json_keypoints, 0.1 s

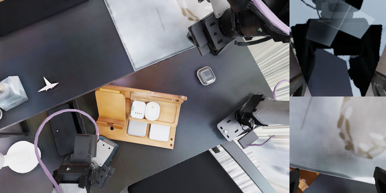R 270 -259 311, 47 0 -88, 0 -100 0, 90. L 162 206 28, 0 9 -100, -90 -44 -4, 76. Camera 151 5 787, 14 -10 -99, -58 -81 0
{"right": {"points": [213.2, -258.9, 417.0, 270.3, -203.8, 311.6, 269.9, -313.4, 311.1]}, "left": {"points": [162.1, 195.3, 147.1, 118.8, 184.4, 25.7, 205.3, 227.0, 29.4]}}

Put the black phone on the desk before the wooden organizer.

{"left": {"points": [154.1, 200.8, 136.8, 107.3, 197.7, 18.5, 183.1, 234.8, 17.7]}}
